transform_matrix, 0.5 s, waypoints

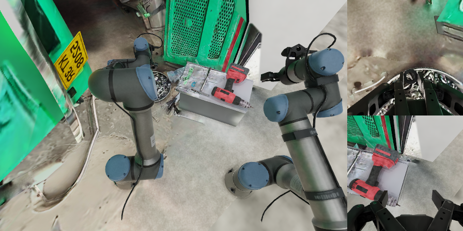R 378 -368 402, 47 -1 -88, -1 -100 0, 88. L 697 257 62, 27 -1 -96, -5 -100 0, 30. Camera -160 46 1068, 45 2 -89, 6 -100 0
right matrix: 0.883 -0.014 0.469 0.378 -0.012 -1.000 -0.008 -0.368 0.469 0.001 -0.883 0.402; gripper: 0.088
left matrix: 0.962 -0.049 0.269 0.697 -0.048 -0.999 -0.011 0.257 0.269 -0.002 -0.963 0.062; gripper: 0.030

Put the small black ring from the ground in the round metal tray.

left matrix: 0.961 -0.049 0.271 0.671 -0.048 -0.999 -0.011 0.249 0.271 -0.003 -0.963 0.059; gripper: 0.000
